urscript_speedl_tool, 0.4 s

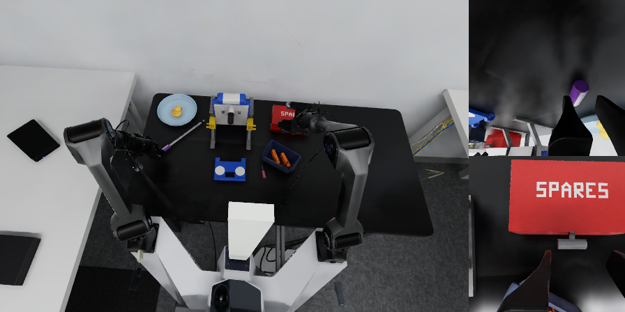R 261 894 600, 7 88 46, 99 -1 -13, 63. L -301 944 523, 37 86 35, -69 1 72, 33. Camera 988, 2 89 46, 100 -2 0

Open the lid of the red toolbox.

speedl(in_tool([0.002, -0.002, 0.063, 0.00, 0.00, 0.00]), a=5) # right
rq_move(111) # right
speedl(in_tool([0.000, 0.000, 0.000, 0.00, 0.00, 0.00]), a=5) # left
rq_move(167) # left
